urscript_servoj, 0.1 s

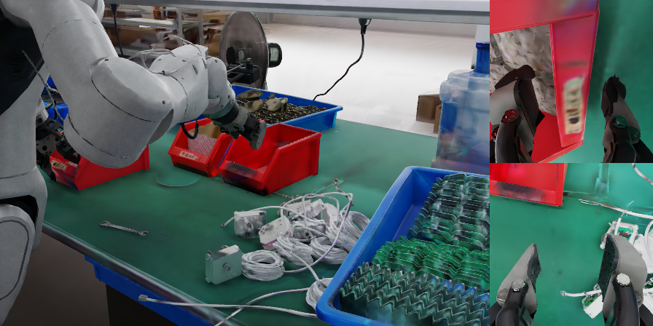R joints -122 -30 110 -136 -35 23 41, 382 -319 191, 76 11 -64, 14 -99 0, 56. L joints 72 -34 -22 -132 90 -13 -70, 229 179 41, 39 -6 -92, -92 1 -39, 59. Camera -477 -1029 525, 72 61 -33, 64 -77 0
servoj([-2.1352, -0.5300, 1.9132, -2.3687, -0.6074, 0.3975, 0.7131]) # right
rq_move(135) # right
servoj([1.2594, -0.5912, -0.3787, -2.3061, 1.5624, -0.2287, -1.2189]) # left
rq_move(131) # left

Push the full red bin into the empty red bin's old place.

rq_move(136) # right
servoj([1.2490, -0.5867, -0.3652, -2.3051, 1.5578, -0.2194, -1.2181]) # left
rq_move(129) # left
